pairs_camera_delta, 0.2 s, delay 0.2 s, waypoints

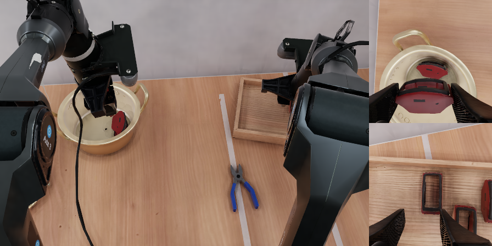R 232 -46 854, 3 25 97, 99 11 -6, 45. L -145 -51 783, 17 47 87, 20 85 -49, 62. Camera 713, 0 -61 -79

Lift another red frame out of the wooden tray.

R: position x=+15 y=-20 z=+16 rotation rx=+2.3 ry=+1.8 rz=+1.8 grip=-1 | L: position x=-14 y=+0 z=+11 rotation rx=-0.2 ry=-1.2 rz=+5.7 grip=-8
